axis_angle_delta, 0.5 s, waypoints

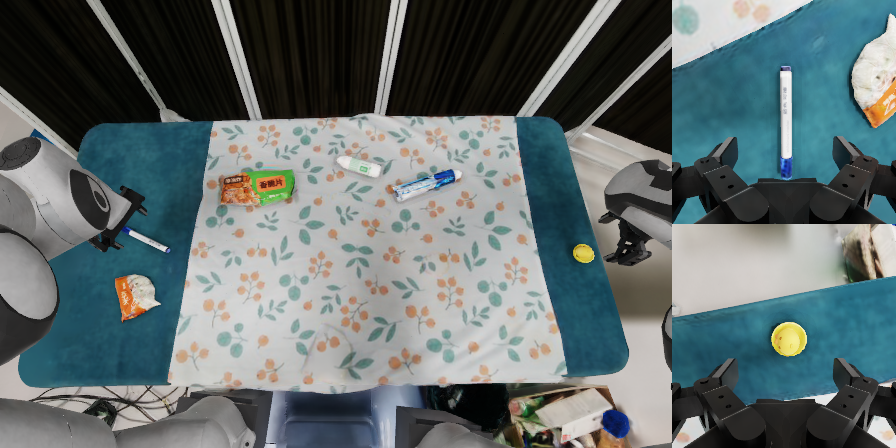R 486 -582 101, 0 1 -100, -100 5 0, 85. L 409 519 78, 0 0 -100, -94 34 0, 85. Camera 154 2 881, 37 4 -93, 10 -99 0

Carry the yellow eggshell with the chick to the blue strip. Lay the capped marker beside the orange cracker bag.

right position: 0.2 -0.1 -0.2; rotation: -0.92 0.21 0.32 0.2; gripper: 8.5
left position: 0.1 0.1 -0.2; rotation: 0.80 0.47 -0.39 0.1; gripper: 8.5
